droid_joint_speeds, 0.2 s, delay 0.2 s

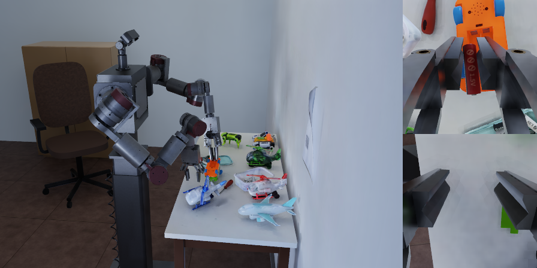R joints 135 -83 -101 -95 39 122 -36, 304 -143 50, 4 31 -95, 99 -14 0, 42. L joints 7 101 -17 -61 -69 81 20, 395 -27 118, 13 -28 -95, -95 24 -20, 13. Camera 515 -1774 879, -10 93 -34, 99 11 0

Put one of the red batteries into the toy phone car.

[0.00, 0.00, 0.00, 0.00, 0.00, 0.00, 0.00, 0.48, -0.06, 0.02, 0.10, 0.08, -0.14, -0.05, 0.03, 1.00]
